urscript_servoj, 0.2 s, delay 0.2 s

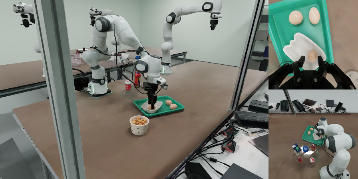R joints -7 24 15 -123 -11 144 -41, 555 73 45, -2 -1 -100, 84 -54 -1, 51. Camera 1285 -834 614, -66 66 -36, 71 71 1
servoj([-0.1303, 0.4158, 0.2562, -2.1453, -0.2004, 2.5067, -0.7111])
rq_move(52)

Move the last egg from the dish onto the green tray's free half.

servoj([-0.1261, 0.4462, 0.2484, -2.1530, -0.2083, 2.5666, -0.7032])
rq_move(51)
